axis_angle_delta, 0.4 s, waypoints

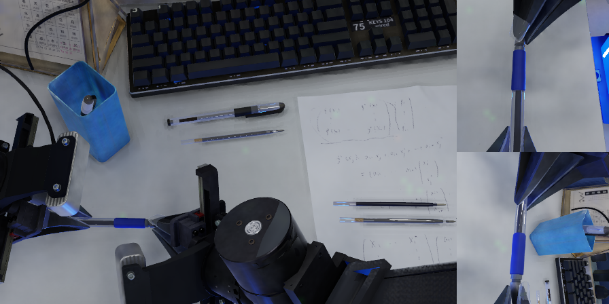R 286 102 95, 56 70 -44, 62 0 79, 7. L 295 190 95, 0 -65 -76, -100 4 -4, 9. Camera -5 0 715, 52 5 -85, 1 -100 -6

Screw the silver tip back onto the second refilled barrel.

right position: -0.2 0.5 0.4; rotation: 0.01 -0.99 0.12 10.9; gripper: 0.0
left position: -0.2 -0.1 0.3; rotation: 0.00 1.00 0.00 9.9; gripper: 0.0
